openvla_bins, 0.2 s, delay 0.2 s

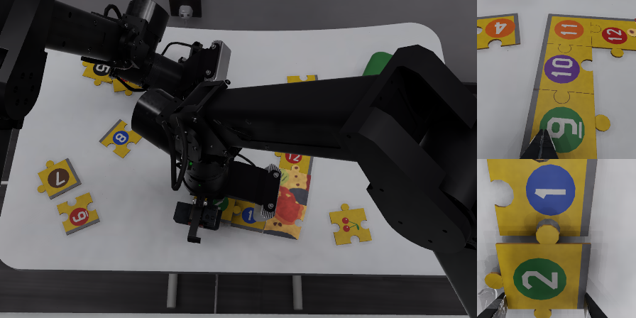R -49 60 730, -5 42 90, -19 88 -42, 52. L -18 -87 811, 83 33 45, -14 90 -41, 0. Camera 711, 2 -42 -91

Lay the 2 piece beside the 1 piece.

128 128 128 128 128 128 120 128 128 128 128 128 128 0
